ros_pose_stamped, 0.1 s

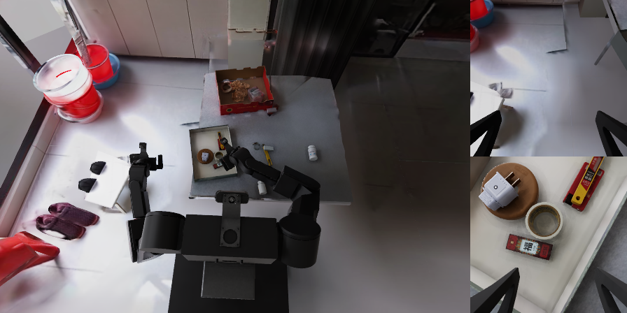R 451 30 67, 35 33 -88, 67 -74 -1, 76. L 432 408 100, 78 3 -62, 2 -100 -3, 99. Camera -160 -11 1255, 47 1 -88, 4 -100 1
right_pose: {position: {x: 0.4507, y: 0.0302, z: 0.0666}, orientation: {x: -0.906, y: -0.345, z: -0.228, w: 0.095}}
right_gripper: {position: 0.0760}
left_pose: {position: {x: 0.4322, y: 0.4077, z: 0.0996}, orientation: {x: -0.901, y: -0.002, z: -0.434, w: 0.016}}
left_gripper: {position: 0.0990}

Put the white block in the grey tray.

right_pose: {position: {x: 0.4736, y: -0.0052, z: 0.0773}, orientation: {x: -0.887, y: -0.382, z: -0.239, w: 0.104}}
right_gripper: {position: 0.0685}
left_pose: {position: {x: 0.4321, y: 0.4076, z: 0.0995}, orientation: {x: -0.901, y: -0.002, z: -0.434, w: 0.016}}
